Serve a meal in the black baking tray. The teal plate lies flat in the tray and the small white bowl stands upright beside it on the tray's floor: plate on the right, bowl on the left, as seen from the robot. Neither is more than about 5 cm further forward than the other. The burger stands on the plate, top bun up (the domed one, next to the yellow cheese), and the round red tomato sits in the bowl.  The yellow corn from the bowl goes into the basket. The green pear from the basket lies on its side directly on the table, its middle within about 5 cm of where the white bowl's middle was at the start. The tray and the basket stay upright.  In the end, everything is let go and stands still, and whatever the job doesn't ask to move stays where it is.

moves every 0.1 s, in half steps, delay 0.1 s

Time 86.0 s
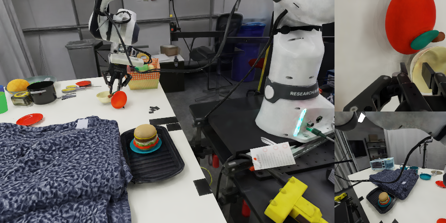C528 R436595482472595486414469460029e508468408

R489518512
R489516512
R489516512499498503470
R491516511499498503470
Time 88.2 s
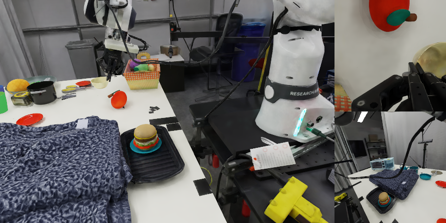C528 R431577486469594488415467458004e511462407

R530474480495502496495
R528486481496502493495
R525486483497502495495
R522482486497502495495
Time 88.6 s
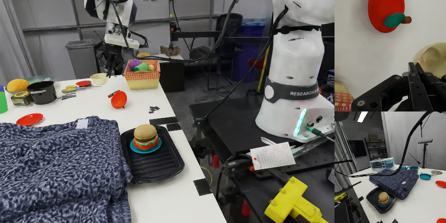C528 R432576485470595487415467459004e513459406

R518480488
R512482489
R507486496
R503494498
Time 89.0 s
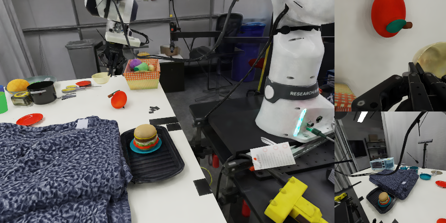C528 R434574484471595486414468460004e513457406

hold
R498506501
R497506502
R497506502
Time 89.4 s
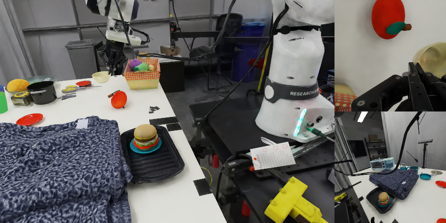C528 R435573484471595486414468460004e514456405

R495504503
R496504505
R496504505
R496504505
R496504505
R506488484500496500496
R517472464500494500496
R531468438500490500496
R544466415501488502496
R554468401499488503496
R550474421502490503496
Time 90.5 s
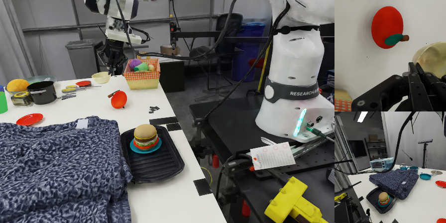C528 R438571475474595484416469456004e516452401

R555480420502490503496
R558482421502488503496
R562486413502486503496
R552486429502490503496
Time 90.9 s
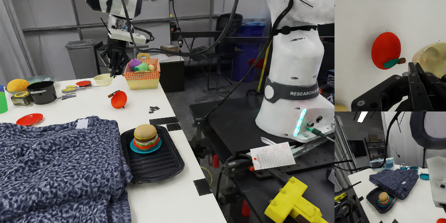C528 R443570464475595483417470452004e521445396

R552484427503490505496
R554484423503488505496
R560484414503486505496
R550484428502488506496
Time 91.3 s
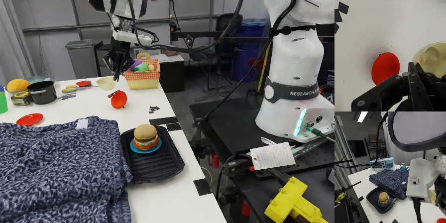C528 R449570453476595482420470448004e527439392

R551484425502488506496
R554484423502488506496
R560484417502488506496
R550484431501490504496
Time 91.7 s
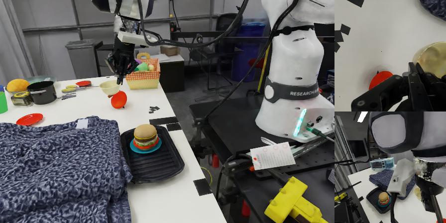C528 R455570442477595481422470444004e534434389

R550484428501488504496
R553484424502488506496
R555486417502488506496
R550486431502490506496
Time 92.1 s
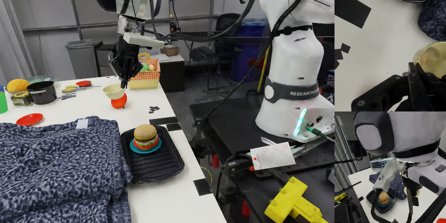C528 R460570432478596480426470440004e541430388

R549484426501490504496
R551484425499492506496
R554484416499492506496
R545486431500494507496
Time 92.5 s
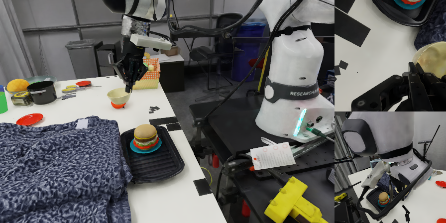C528 R465570423480596479429471436004e547427389

R547486426500492507496
R548486420499492506496
R552488412499492506496
R542488429499494506496
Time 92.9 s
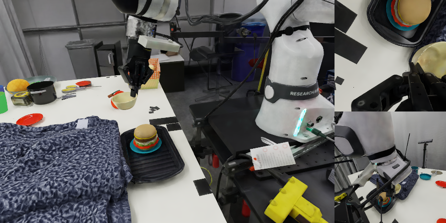C528 R472570411481596477433470432004e556424390

R544486425500494507496
R545486424500492507496
R551488415499492506496
R543488431499494506496
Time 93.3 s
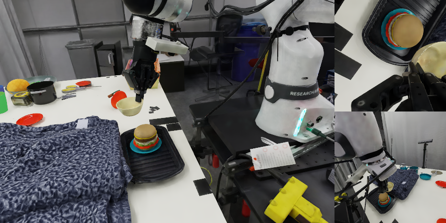C528 R478570400482595476437470429004e562422392

R543490428499494506496
R545490427500492507496
R550492416499492506496
R541492432499494506496
